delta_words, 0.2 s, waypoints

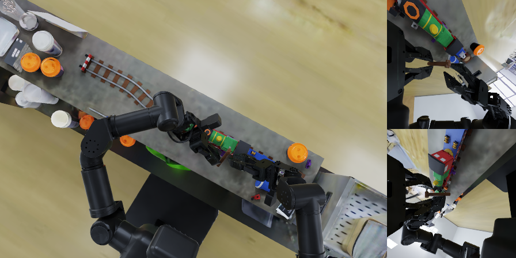R 153 1203 -22, -74 59 32, -67 -68 -29, 32. L 101 1246 -38, 58 58 -57, -2 -69 -72, 15. Camera 1438, 0 100 8, 100 0 0

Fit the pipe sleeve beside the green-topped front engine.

R left 4 down 5 away 2 tipaway 0 close 1 L right 0 tipaway 0 close 15
